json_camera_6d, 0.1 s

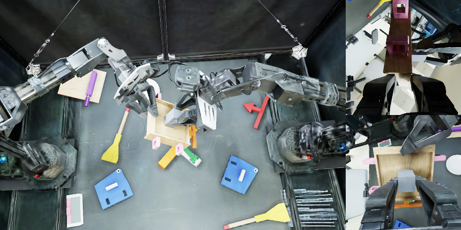R 8 5 637, -73 38 57, -1 -84 55, 28. L -54 2 635, 60 80 -5, 55 -46 -70, 19. Camera 981, -1 -32 -95
{"right": {"position": [0.008, 0.005, 0.637], "rotation": [-0.680, -0.399, -0.616, -0.007, -0.836, 0.549], "gripper": 0.028}, "left": {"position": [-0.054, 0.002, 0.635], "rotation": [0.578, -0.392, 0.716, 0.551, -0.460, -0.696], "gripper": 0.019}}

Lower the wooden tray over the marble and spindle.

{"right": {"position": [0.007, 0.005, 0.637], "rotation": [-0.680, -0.399, -0.616, -0.007, -0.836, 0.549], "gripper": 0.000}, "left": {"position": [-0.052, 0.000, 0.635], "rotation": [0.579, -0.393, 0.714, 0.541, -0.470, -0.697], "gripper": 0.000}}
